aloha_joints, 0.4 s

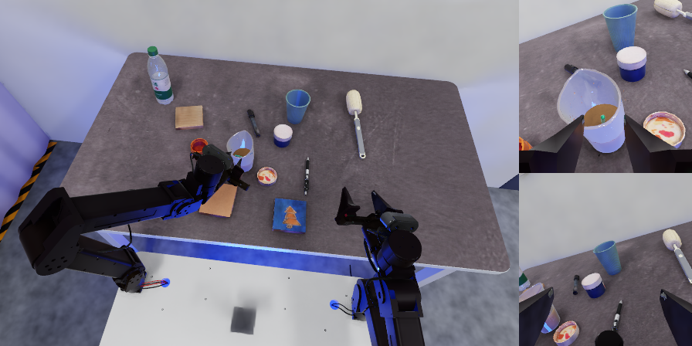R joints 8 5 14 -13 -8 23, 224 -251 211, 96 27 -8, 22 -89 -40, 91. L joints -44 78 38 15 -22 1, 330 77 151, 86 -32 -40, -41 -89 -18, 34. Camera -159 -29 879, 52 3 -85, 11 -99 3
[-0.768, 1.369, 0.657, 0.263, -0.379, 0.023, 0.37, 0.136, 0.081, 0.253, -0.226, -0.145, 0.395, 1.00]

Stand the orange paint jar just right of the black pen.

[-0.669, 1.192, 0.613, 0.046, -0.307, -0.009, 0.52, 0.136, 0.081, 0.253, -0.226, -0.145, 0.395, 1.00]
